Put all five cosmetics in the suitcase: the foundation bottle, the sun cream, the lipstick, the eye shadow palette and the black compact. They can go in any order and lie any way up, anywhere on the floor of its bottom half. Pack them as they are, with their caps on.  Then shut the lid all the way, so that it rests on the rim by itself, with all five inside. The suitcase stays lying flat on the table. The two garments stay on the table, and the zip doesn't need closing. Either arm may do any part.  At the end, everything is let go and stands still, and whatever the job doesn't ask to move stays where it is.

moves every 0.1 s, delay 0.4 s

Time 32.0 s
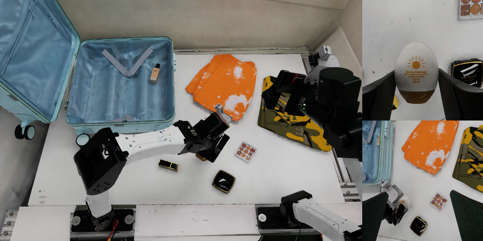C560 R563650358478544587595531509095 L519720351533585541578500437061

L501493501
L502493501
L502492502
L503493502
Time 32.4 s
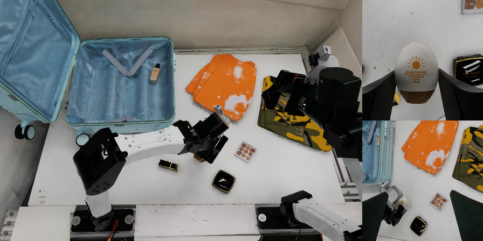C560 R563650358478544587595531509095 L517721350530586540578502437061

L502494501
L502496501
L502498501
L502499501
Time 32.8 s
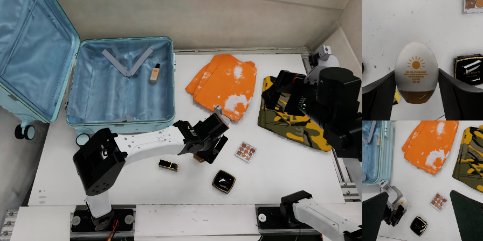C560 R563650358478544587595531509095 L517720350530586541578502438061

hold
hold
hold
hold
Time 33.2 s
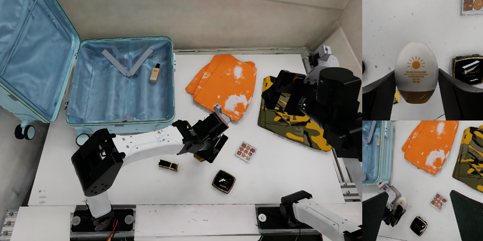C560 R563650358478544587595531509095 L517719350531586541578502438061

L500487501
L499474502
L493453506500504500490
L485440509499507500490
L473436514499512502490
L464438518498515503490
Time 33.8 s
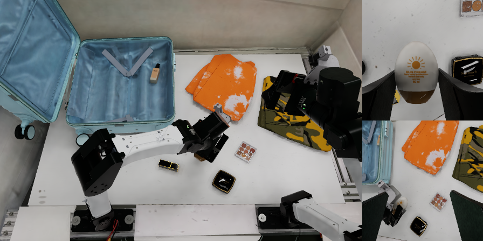C560 R563650358478544587595531509095 L518718350531586541578501438061

L455449522497518505490
L452458521495521507490
L450466522494524507490
L450469524494526506490
